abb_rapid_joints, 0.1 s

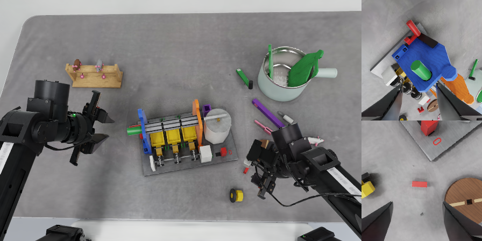R joints 21 66 41 -45 -14 -39, 212 -187 73, 18 29 -94, 89 -46 3, 52. L joints -7 70 68 -61 21 -74, 273 207 211, 36 -37 -86, 79 -36 49, 33. Camera -1 2 866, 41 4 -91, 2 -100 -3
T_ROB_R: MoveAbsJ [20.7,66.4,41.0,-45.0,-13.6,-39.2], vmax, fine, tool0;
T_ROB_R: g_MoveTo 52.0;
T_ROB_L: MoveAbsJ [-7.4,69.6,68.2,-61.0,20.7,-74.3], vmax, fine, tool0;
T_ROB_L: g_MoveTo 33.1;

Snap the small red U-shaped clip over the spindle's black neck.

T_ROB_R: MoveAbsJ [19.6,67.6,39.0,-42.1,-14.6,-37.8], vmax, fine, tool0;
T_ROB_R: g_MoveTo 51.9;
T_ROB_L: MoveAbsJ [-5.9,68.7,68.4,-63.7,16.8,-65.7], vmax, fine, tool0;
T_ROB_L: g_MoveTo 34.0;
